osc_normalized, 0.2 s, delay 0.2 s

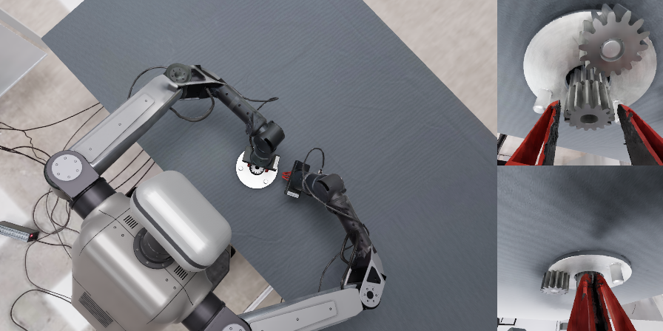R 365 -106 59, -20 40 -89, -90 -44 0, 0. L 324 -29 49, -28 -15 -95, 48 -88 -1, 50. Camera 267 -36 1303, 3 3 -100, 71 -70 1

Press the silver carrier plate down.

[0.000, 0.000, 0.000, 0.000, 0.000, 0.000, 1.00, 0.005, 0.015, 0.025, 0.013, 0.008, 0.001, -0.13]
